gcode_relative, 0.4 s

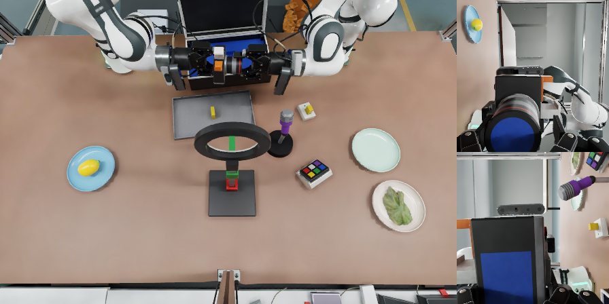R 270 -5 319, 7 100 1, -1 1 -100, 73. L 293 31 331, 1 -100 3, -3 3 100, 75. Camera 820 19 943, -33 -1 -94, 0 100 -1

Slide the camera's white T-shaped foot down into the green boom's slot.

T1 G91 G1 X0.0 Y0.3 Z-0.1 A0.0 B0.0 C0.0 S32.1
T2 G91 G1 X-0.1 Y0.5 Z0.3
